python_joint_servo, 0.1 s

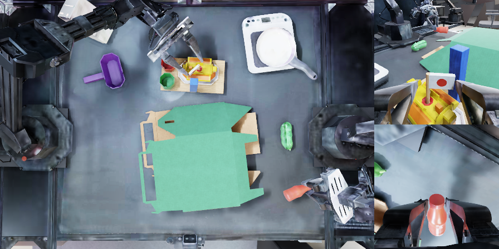R joints 80 -23 62 -32 55 -107, -147 -345 53, 9 41 -91, -88 -38 -26, 23. L joints 49 43 -6 -78 85 128, 204 -8 96, -71 -67 -21, -68 73 -3, 48. Camera 2 4 852, 4 1 -100, 0 -100 -1
right.servo_j([1.392, -0.396, 1.085, -0.552, 0.968, -1.863])
right.gripper.move(0.023)
left.servo_j([0.847, 0.745, -0.105, -1.360, 1.483, 2.232])
left.gripper.move(0.048)

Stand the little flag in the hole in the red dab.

right.gripper.move(0.007)
left.servo_j([0.851, 0.742, -0.110, -1.357, 1.490, 2.228])
left.gripper.move(0.049)
